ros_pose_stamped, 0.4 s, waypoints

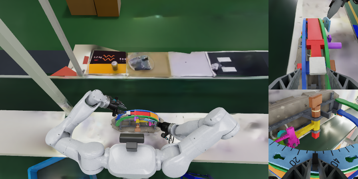R 288 -145 201, 47 65 -59, -2 68 73, 7. L 345 75 280, -1 -73 -68, -100 0 2, 35. Camera -124 -32 1317, 53 4 -85, 3 -100 -2
right_pose: {position: {x: 0.2877, y: -0.1452, z: 0.2009}, orientation: {x: 0.088, y: 0.887, z: 0.391, w: 0.228}}
right_gripper: {position: 0.0067}
left_pose: {position: {x: 0.3451, y: 0.0749, z: 0.2802}, orientation: {x: 0.650, y: -0.647, z: 0.277, w: 0.287}}
left_gripper: {position: 0.0352}

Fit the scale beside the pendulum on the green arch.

right_pose: {position: {x: 0.2930, y: -0.1452, z: 0.2012}, orientation: {x: 0.086, y: 0.888, z: 0.390, w: 0.228}}
right_gripper: {position: 0.0000}
left_pose: {position: {x: 0.3455, y: 0.0747, z: 0.2802}, orientation: {x: 0.650, y: -0.646, z: 0.277, w: 0.288}}
left_gripper: {position: 0.0350}
